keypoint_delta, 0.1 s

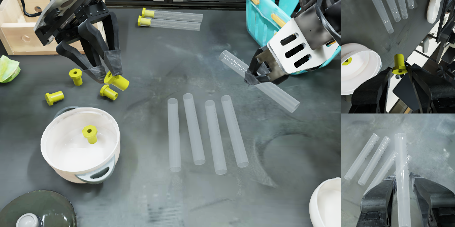R 137 313 325, -42 85 33, 75 13 65, 18. L -79 279 291, 54 66 -51, 67 -71 -20, 23. Camera 426, 2 78 62, 100 -2 0

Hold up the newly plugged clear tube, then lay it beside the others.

R495482511504501493471495474 L505495510497504506532475499
